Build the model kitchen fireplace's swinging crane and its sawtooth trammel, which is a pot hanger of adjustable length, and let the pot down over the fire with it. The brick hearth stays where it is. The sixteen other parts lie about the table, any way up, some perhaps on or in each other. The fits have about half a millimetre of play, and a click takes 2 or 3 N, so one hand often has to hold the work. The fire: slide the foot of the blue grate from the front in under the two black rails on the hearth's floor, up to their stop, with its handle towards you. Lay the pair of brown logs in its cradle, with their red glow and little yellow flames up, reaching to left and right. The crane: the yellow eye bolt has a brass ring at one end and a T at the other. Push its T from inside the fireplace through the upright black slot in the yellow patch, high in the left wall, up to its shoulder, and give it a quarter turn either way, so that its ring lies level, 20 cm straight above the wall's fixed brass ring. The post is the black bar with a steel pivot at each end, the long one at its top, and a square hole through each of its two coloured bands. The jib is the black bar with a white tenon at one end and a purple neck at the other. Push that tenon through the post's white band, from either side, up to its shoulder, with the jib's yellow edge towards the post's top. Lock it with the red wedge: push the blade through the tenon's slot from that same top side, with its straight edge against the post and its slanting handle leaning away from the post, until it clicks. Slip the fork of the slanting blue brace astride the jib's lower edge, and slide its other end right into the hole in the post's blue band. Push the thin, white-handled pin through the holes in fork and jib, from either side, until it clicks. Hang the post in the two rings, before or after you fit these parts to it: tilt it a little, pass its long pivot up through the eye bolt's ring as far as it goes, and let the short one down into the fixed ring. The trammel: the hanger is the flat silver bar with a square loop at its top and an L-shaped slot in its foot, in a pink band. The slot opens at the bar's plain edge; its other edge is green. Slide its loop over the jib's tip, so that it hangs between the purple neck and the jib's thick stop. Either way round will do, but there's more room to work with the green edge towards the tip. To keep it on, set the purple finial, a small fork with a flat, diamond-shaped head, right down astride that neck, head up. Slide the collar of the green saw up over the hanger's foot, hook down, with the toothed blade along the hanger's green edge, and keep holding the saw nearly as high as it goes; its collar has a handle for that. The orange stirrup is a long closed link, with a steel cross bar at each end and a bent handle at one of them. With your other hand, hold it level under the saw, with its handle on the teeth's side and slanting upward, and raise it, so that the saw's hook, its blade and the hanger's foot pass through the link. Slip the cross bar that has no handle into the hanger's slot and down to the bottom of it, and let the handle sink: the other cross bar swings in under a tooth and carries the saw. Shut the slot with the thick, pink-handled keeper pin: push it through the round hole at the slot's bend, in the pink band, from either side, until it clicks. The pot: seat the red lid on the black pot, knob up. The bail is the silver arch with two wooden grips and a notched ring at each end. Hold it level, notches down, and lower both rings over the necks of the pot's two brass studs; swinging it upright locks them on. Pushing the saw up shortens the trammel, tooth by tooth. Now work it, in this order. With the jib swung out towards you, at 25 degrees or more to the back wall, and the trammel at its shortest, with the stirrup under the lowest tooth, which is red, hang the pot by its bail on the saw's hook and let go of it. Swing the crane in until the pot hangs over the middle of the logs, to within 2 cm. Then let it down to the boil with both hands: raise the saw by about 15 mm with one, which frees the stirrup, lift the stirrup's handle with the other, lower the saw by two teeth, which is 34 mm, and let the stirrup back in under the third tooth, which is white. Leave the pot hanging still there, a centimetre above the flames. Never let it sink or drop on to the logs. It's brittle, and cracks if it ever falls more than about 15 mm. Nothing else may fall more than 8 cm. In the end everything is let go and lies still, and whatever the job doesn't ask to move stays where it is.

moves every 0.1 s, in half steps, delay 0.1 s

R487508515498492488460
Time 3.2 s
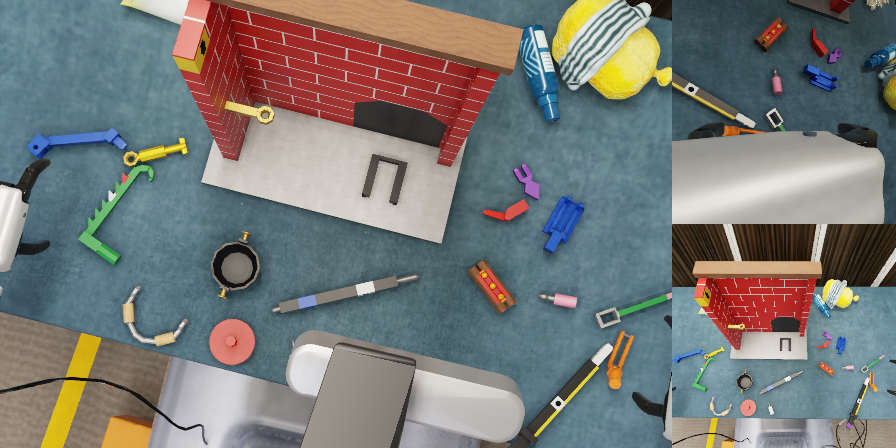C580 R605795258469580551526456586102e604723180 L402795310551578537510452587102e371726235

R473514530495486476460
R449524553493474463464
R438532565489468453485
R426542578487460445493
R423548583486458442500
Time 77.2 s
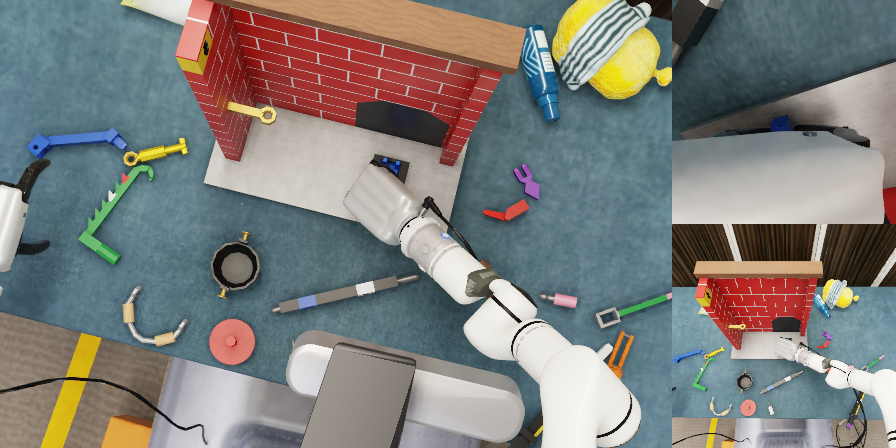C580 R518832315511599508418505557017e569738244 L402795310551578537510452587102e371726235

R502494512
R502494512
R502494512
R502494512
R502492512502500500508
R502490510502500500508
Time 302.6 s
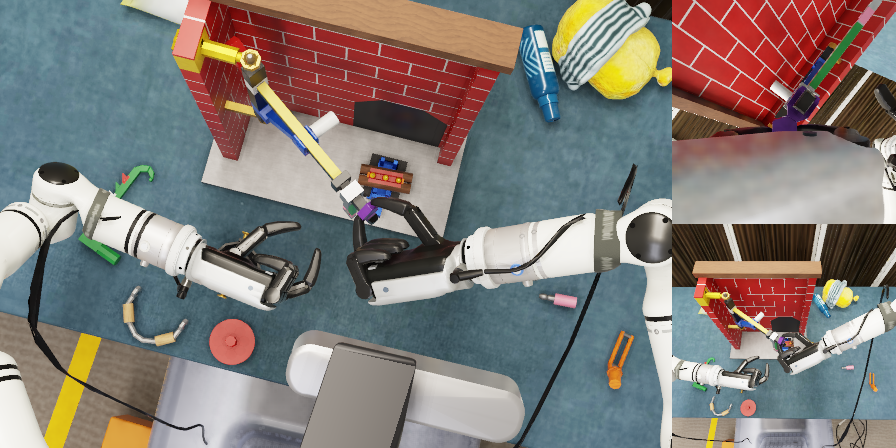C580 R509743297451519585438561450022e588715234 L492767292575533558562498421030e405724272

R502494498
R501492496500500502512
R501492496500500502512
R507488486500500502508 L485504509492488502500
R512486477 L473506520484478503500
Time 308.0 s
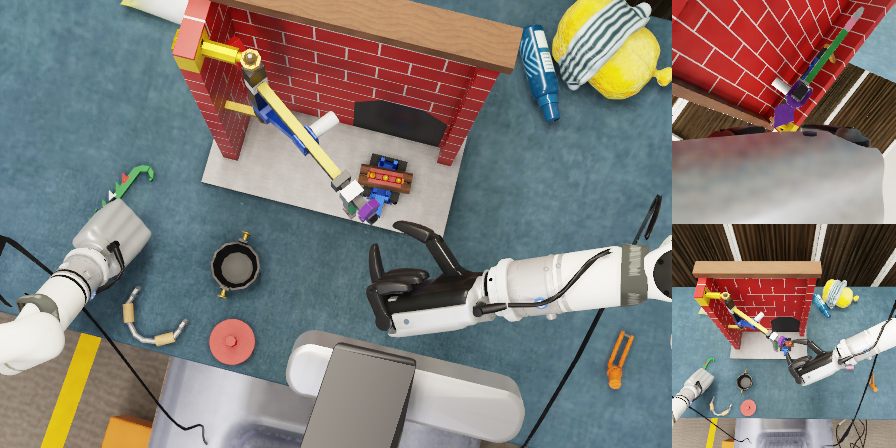C580 R514740288451519585438561450033e594714226 L417835297480594471553535578027e382723254

L500504500500500500479
L498502500500500500483
L498502500500500500490
L498502500500500500490
L500502500500500500490
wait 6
L500482498
L500462498
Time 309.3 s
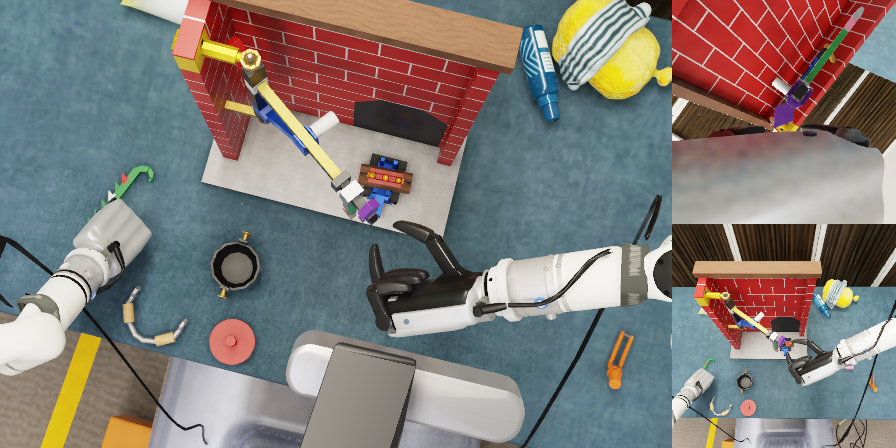C580 R514740288451519585438561450033e594714226 L417835296480594471553535578014e381723254

L508440500511516502490
L517430503521530504490
L530434498530544506490
L534442497536554509490
L542452494541558512490
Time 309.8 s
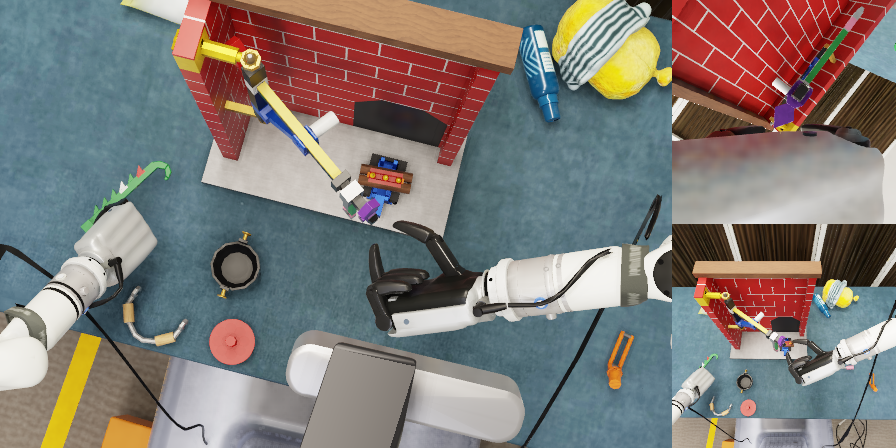C580 R514740288451519585438561450033e594714226 L422821296472596493570525567013e378716249

L540458494542558516490
L545466491542556516490
L546472493544556516490e489524474
L546478495544554518490e492530481
L546480497547554521490
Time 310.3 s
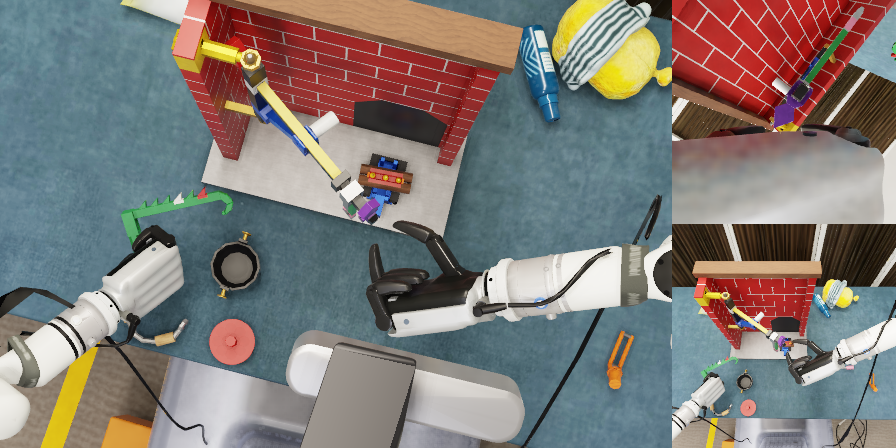C580 R514740288451519585438561450033e594714226 L434811295469584545593518532013e374720242

L551482498547552521490
L553484500547552521490
L558484503547552523490
L558486503548550525490
L562490504548548525490
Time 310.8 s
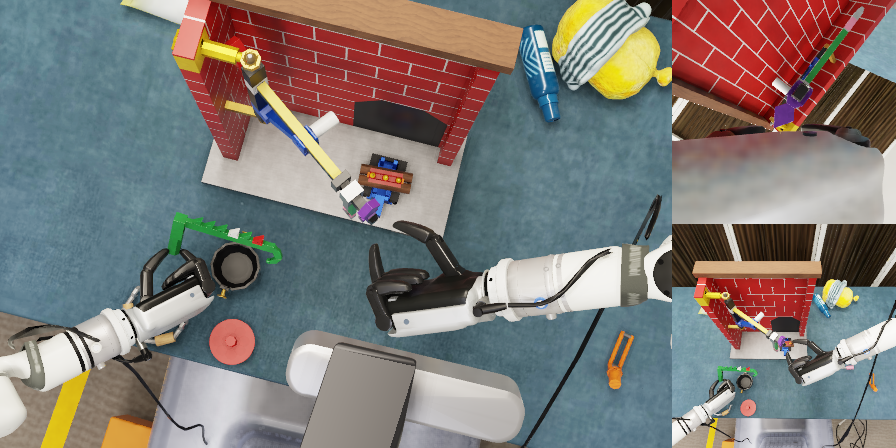C580 R514740288451519585438561450033e594714226 L447807295486550586595532497013e375725244

L562492506548548527490
L565490509549546529490
L568488513551544531490
L572490514551544531490
L575490518551542533490
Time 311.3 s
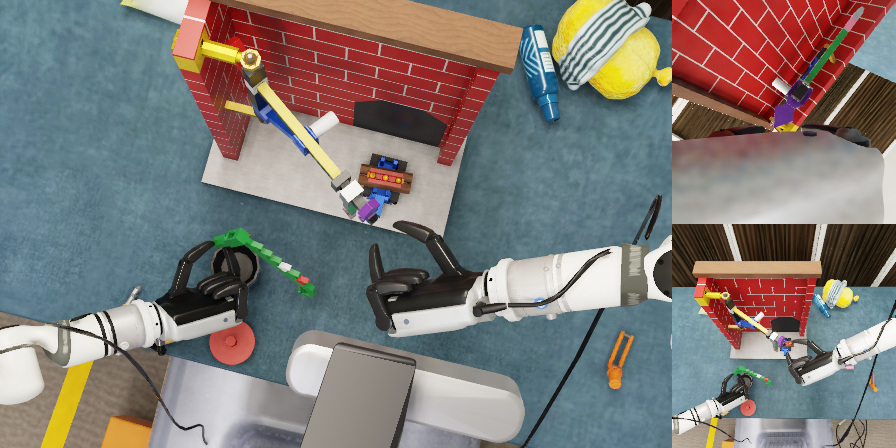C580 R514740288451519585438561450033e594714226 L463804297518507598577561481013e380729251

L545492513530524518490
L517496505507506505490
hold
hold
hold
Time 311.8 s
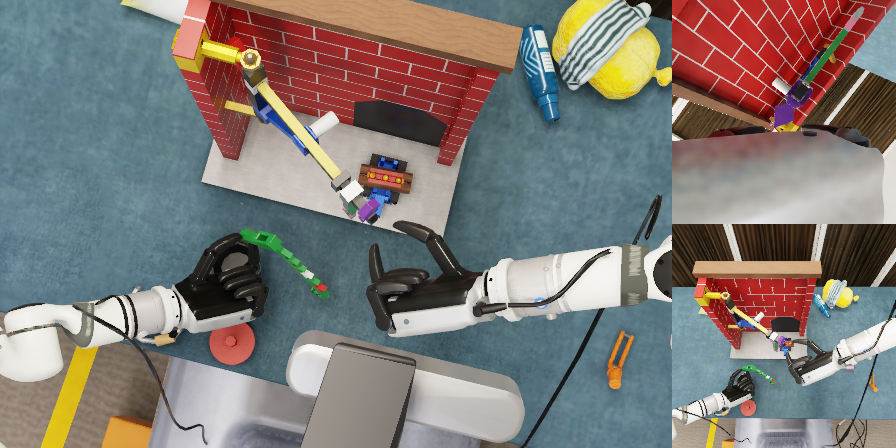C580 R514740288451519585438561450033e594714226 L470803299532493595567572483013e384729255

L533492510521516514490
L565486520545530530490
L587476528552534537491
L589476529551532539491
L584468532546528536491
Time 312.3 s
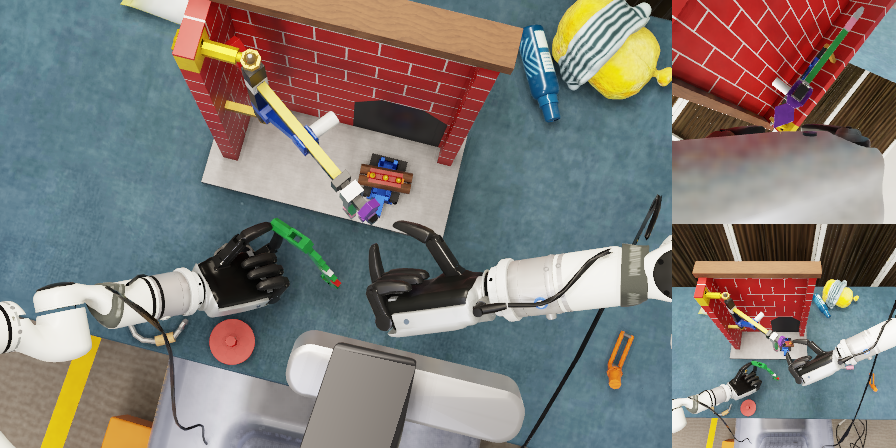C580 R514740288451519585438561450033e594714226 L483801303553476581547588496013e387730259

L580462535542522535491
L565456528534516528491
L551452522526512519491
L529460513515506511491
L516464507507504507491
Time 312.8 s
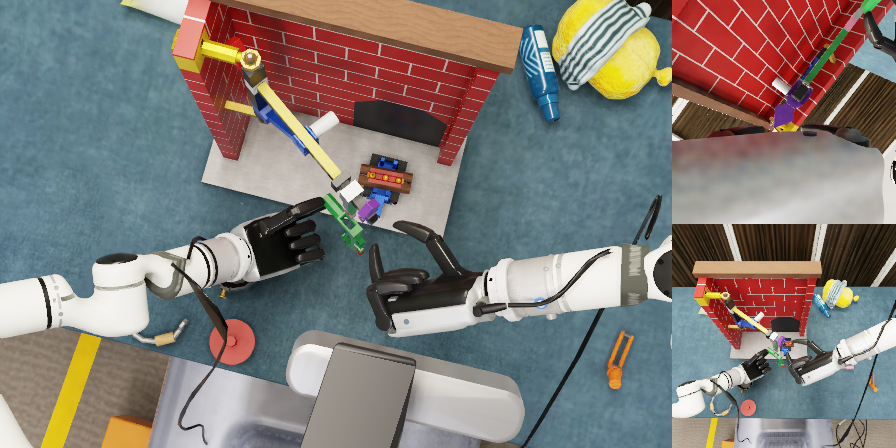C580 R514740288451519585438561450033e594714226 L498791309571470564525595517013e394731264

L505482503
L501492504
hold
hold
hold
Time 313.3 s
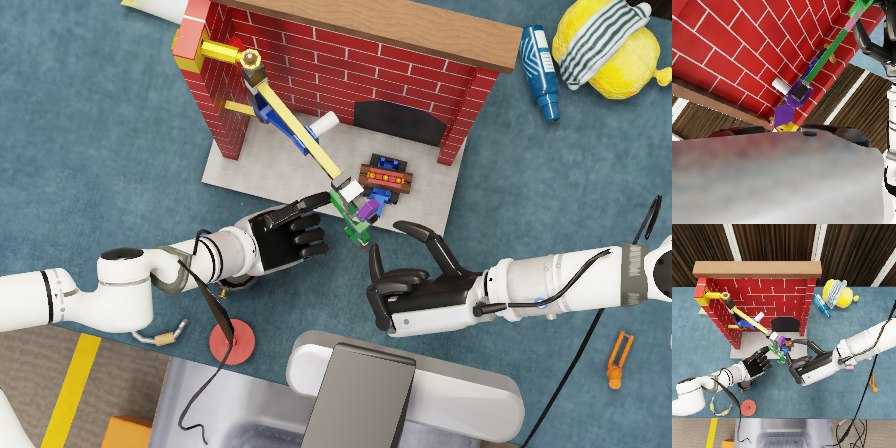C580 R514740288451519585438561450033e595715226 L500788310572470562524595519013e395728266

hold
R498520498493506505500
R497538495484512513500
R496570491470520522500
R496588491463526530500
R496610493456532535500
R495618495451536538500
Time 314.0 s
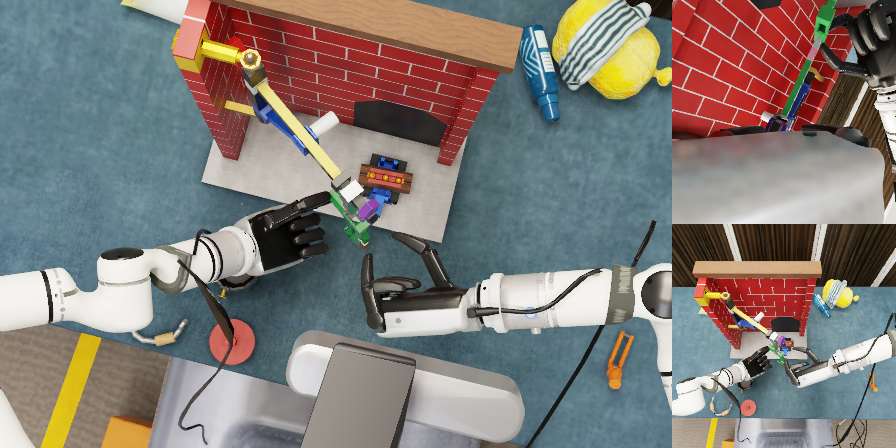C580 R514755287460530587422538451033e596728220 L500788310573470562524595519013e395728266

R493612504456532535500
R492600512463526530500e464598474
R491578524474520522500e460574496
R488560531483512516500
R487538529491506508500
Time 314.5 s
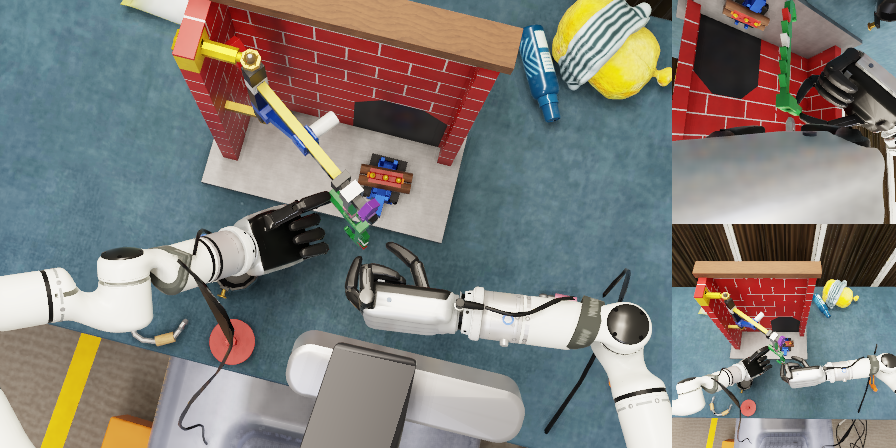C580 R512778290470547583407503464033e591749214 L500788310572470562524595519013e395728266

R488526523495502503500
R492510510
R496504503
hold
hold
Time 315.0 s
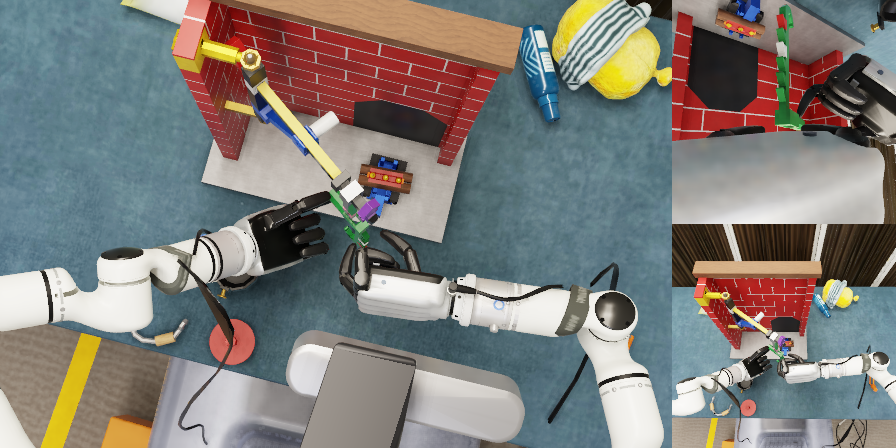C580 R511783294470549582406500466033e587752218 L500788310572470562524595519013e395728266

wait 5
R496506509
R492512520
R493510516
R494506513
R495506515
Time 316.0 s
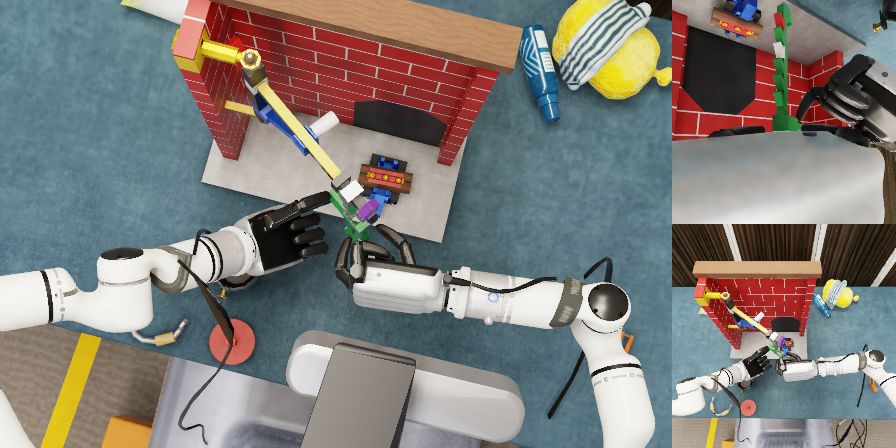C580 R510785297470550582406500466033e585753221 L500788310572470562524595519013e395728266

R495508517
R498506511
R498504509
R496504511
R496504511
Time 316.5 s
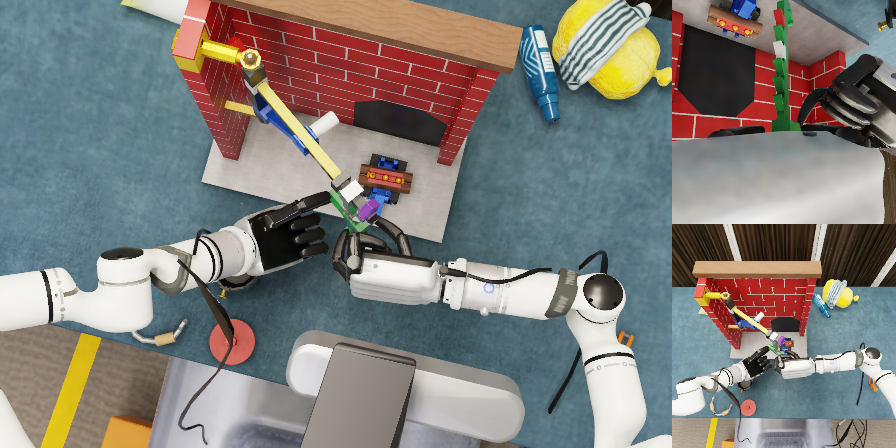C580 R509786300470550582406500466033e582753224 L500788310572470562524595519013e395728266

R498504509500500500492
R499502506500500500492
R499502504500502500487
R499500504500502500490
R498500502500500500478
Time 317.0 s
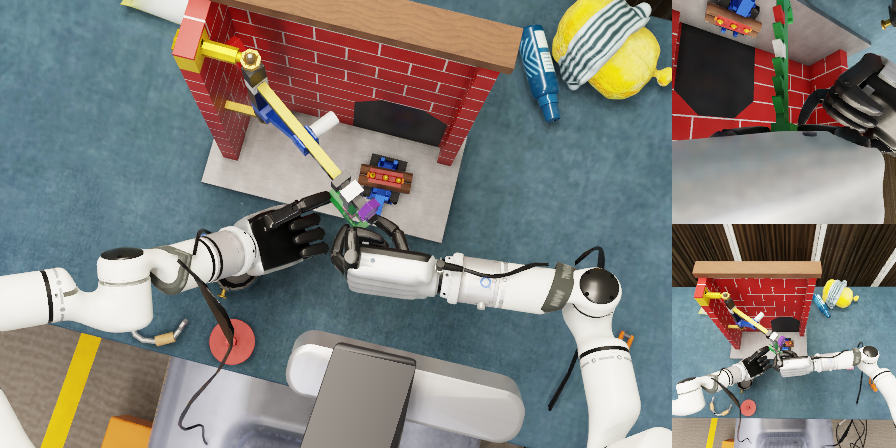C580 R508787301470549582406500466023e581753226 L500788310572470562524595519013e395728266

R500500502500500500482
R502500502500500500486
R502500502500500500486
R502500502500500500486
R502500502
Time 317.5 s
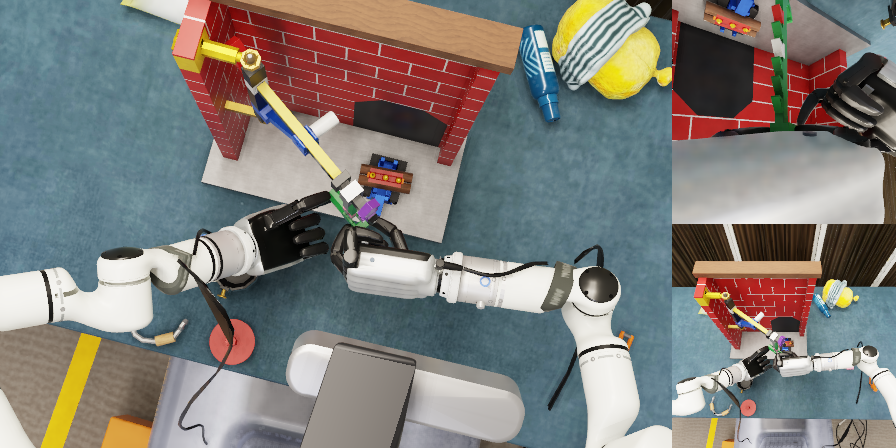C580 R508787301470550581406500465018e580753226 L500788310572470562524595519013e395728266

R502502500
R502502500
R502500502
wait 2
L500500500500500500514
L500500500500500500509
L500500500500500500506
hold
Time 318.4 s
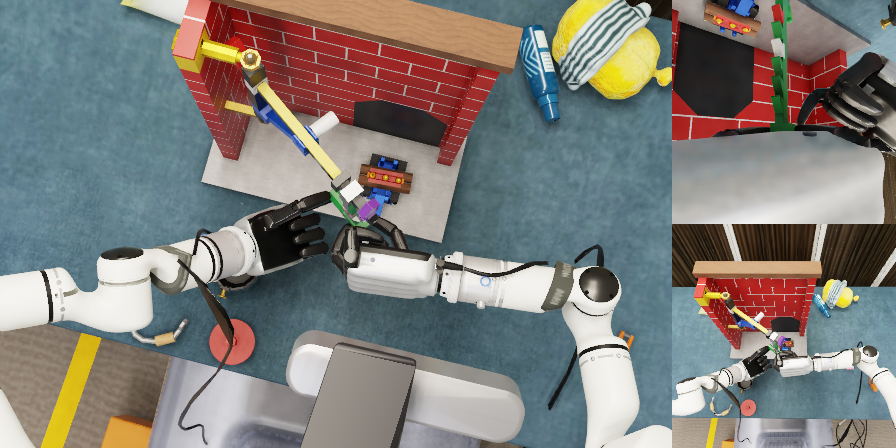C580 R508787302470549582406500465018e580753226 L500788310572470562524595519014e395728266

hold
hold
L498502498500500500520
L495502497500500500520
L501500496502502500512
L507498496
